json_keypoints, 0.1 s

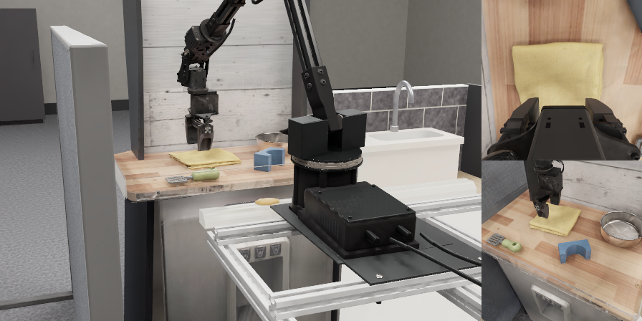R 344 96 39, 2 1 -100, -100 -10 -2, 51. Camera -677 332 273, 92 -29 -25, -30 -95 0
{"arm": {"points": [342.2, 94.9, 159.1, 379.5, 99.2, 39.7, 308.8, 92.4, 38.5]}}

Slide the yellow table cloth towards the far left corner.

{"arm": {"points": [340.8, 98.2, 140.3, 378.5, 103.0, 21.0, 307.4, 96.2, 19.7]}}
